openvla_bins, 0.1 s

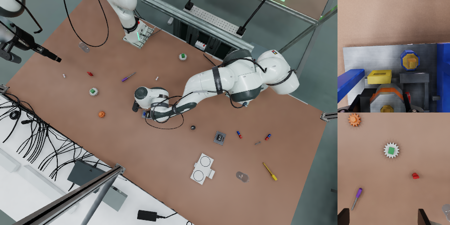R -596 -287 642, 7 10 99, -88 -46 11, 89. L -132 -9 953, 0 24 97, 23 -94 23, 56. Camera 971, -1 -19 -98

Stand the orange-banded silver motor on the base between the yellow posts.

128 128 128 128 128 128 255 128 128 128 128 127 123 45
